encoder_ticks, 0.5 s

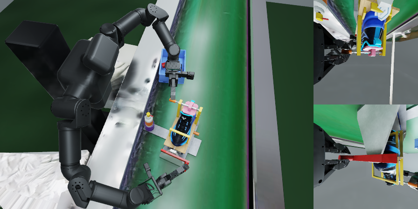R joints -17 -51 30 -67 55 -39 -33, 529 -250 172, 72 69 0, 0 0 100, 20. L joints 91 112 64 -107 147 33 -35, 388 60 313, 17 -98 1, 0 1 100, 18. Camera 441 -513 1197, -13 50 -86, 97 24 -1
1860,1473,2387,1283,2673,1608,1675,20,3080,3328,2779,828,3717,2423,1651,18

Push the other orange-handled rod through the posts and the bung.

1860,1473,2386,1284,2672,1609,1675,0,3077,3358,2782,865,3730,2431,1648,0
